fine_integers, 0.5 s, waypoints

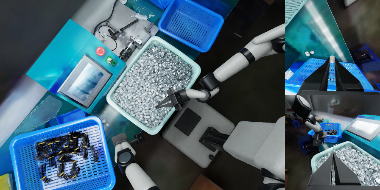R 395 120 236, 49 84 -24, 86 -50 0, 2. L 428 361 91, 11 8 -99, -85 52 -5, 12. Camera 427 189 1003, 7 -9 -99, -80 -60 0
39525,11975,23560,-18083,-10417,-14109,230,42814,36051,9098,-14765,26118,261,1247

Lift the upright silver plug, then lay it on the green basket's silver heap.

39527,11973,23552,-18067,-10404,-14114,0,40593,24979,21625,-20339,26567,-5235,0
